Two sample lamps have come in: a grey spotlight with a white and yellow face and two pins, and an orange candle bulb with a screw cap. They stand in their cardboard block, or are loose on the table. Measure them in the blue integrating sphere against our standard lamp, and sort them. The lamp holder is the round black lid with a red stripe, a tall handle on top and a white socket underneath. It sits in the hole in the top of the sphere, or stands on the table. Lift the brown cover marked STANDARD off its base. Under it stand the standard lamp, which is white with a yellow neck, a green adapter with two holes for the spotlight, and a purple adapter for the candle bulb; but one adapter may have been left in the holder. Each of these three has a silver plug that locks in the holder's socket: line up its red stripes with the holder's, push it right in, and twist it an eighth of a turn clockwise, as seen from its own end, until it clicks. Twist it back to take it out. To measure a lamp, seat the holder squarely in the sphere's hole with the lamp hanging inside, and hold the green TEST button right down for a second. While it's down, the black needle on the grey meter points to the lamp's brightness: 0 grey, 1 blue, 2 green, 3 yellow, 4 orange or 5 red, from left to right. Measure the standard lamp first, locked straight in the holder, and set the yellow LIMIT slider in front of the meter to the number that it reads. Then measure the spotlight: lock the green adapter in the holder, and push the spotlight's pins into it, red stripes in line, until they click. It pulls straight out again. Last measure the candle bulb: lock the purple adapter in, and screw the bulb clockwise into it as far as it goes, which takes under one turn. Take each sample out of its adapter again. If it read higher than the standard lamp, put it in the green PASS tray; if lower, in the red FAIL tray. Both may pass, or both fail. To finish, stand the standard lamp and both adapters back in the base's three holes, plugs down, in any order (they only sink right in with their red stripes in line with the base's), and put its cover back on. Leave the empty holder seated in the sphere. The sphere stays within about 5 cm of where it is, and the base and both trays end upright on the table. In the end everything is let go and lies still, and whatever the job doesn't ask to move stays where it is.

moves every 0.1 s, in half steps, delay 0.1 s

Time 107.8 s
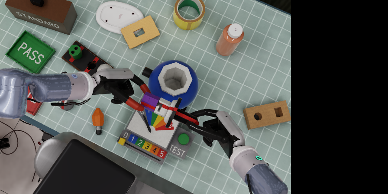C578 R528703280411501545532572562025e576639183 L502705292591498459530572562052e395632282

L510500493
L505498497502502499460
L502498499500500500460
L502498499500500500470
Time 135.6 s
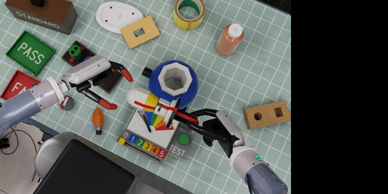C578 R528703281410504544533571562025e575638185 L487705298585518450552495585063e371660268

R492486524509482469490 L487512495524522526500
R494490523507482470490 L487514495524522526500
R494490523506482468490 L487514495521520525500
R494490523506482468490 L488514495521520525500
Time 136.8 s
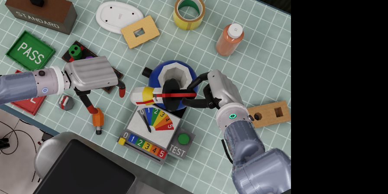C578 R525697295421560514540533585025e564625203 L479714293531577445586501551063e379634273

R493490521506482468490 L487516491522522522500
R494492523506484468490 L486516489521524521500
R494492523505482469490 L485518487521524516496
R494492523505482469490 L483520488523528515500
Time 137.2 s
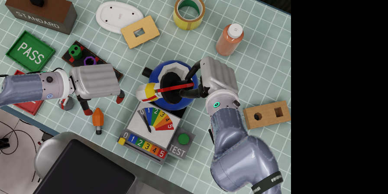C578 R524695300435576507535521591025e559623208 L476717291510589455593507536063e384628274

R494490523507484470490 L482520487521528510500
R493492521507482470490 L482520487521530507500
R493492521505482469490 L481522485520534504500
R494492523505482469490 L479524488523536502500
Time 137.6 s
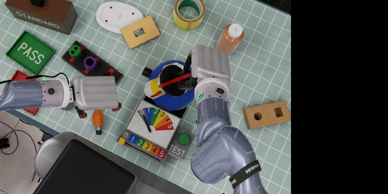C578 R523693304450587505528511595025e555622212 L473721288499594466598509520063e385627275

R494490523507482470490 L476526492521534498494
R495492522507484470490 L479524486515532495494
R495492522506482468490 L479526486516534492493
R494492523505482469490 L479526486515534490500
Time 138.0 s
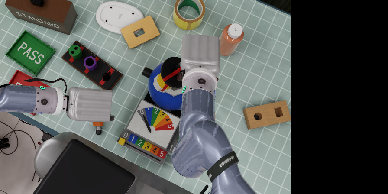C578 R522691309470595504517501599025e550622217 L469726285494598482600505496057e388627276

R495492521505484471490 L479524486513530491495
R494492519505486475490 L483520488513526494500
R496496515504490480490 L488516490509520496500
R498504510502494486490 L490512494507516496495
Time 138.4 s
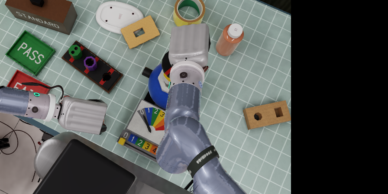C578 R521689313490599506504495600025e546622220 L465731283497600494596501474050e387631277

R501512506501494488490 L491510495504514496495
R500514504502494490490 L491510495504512496500
R498516505502496490490 L493510495505512497500
R498516505500496491490 L493510495505512497500
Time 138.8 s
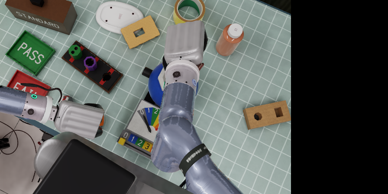C578 R521691314496600507501493600025e545623222 L463733281499600498594500465044e387633278

R500512504501496493490 L494508496504510498500
R502506504 L496504497
R500504500
hold
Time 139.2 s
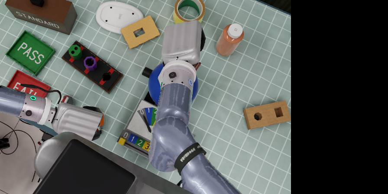C578 R521692315499600507499493600025e544624223 L462734281500600499592500461044e387634279

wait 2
R504522494497500499490
R505542488
R505564488
R504572496
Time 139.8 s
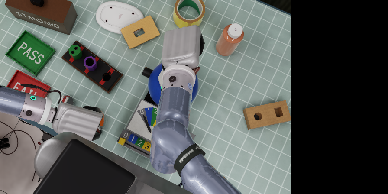C578 R521698314498600507499493600025e545626224 L462734281500600499592500461044e387634279

R504564498
R504562498
R502558499
R503554496
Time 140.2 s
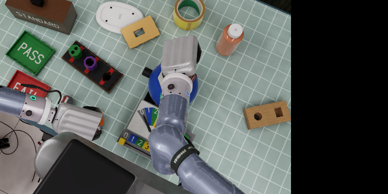C578 R521711313499600506499494600025e546634227 L462734281500600499592500461044e387634279

R504540498
R504532500
R503528501
R503522501
